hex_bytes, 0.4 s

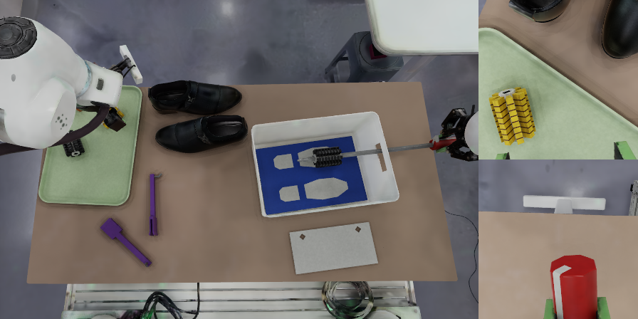R 546 746 223, -4 100 0, 12 0 -99, 29. L -315 674 285, -5 99 11, 61 11 -79, 70. Camera 847, 0 97 23, 100 0 0

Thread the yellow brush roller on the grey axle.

800800800800800800FFF6A168690B75A7BD771274
